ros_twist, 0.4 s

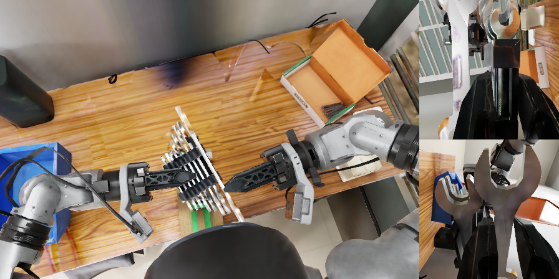R 167 -38 198, -10 99 -3, -19 1 98, 17. L 206 15 163, -14 -99 -3, 17 0 -99, 19. Camera 87 15 698, 30 -8 -95, -27 -96 0

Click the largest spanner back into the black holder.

right_twist: {linear: {x: 0.001, y: -0.001, z: -0.011}, angular: {x: -0.03, y: 0.01, z: -0.02}}
right_gripper: {position: 0.000}
left_twist: {linear: {x: 0.000, y: 0.000, z: 0.000}, angular: {x: 0.00, y: 0.00, z: 0.00}}
left_gripper: {position: 0.000}
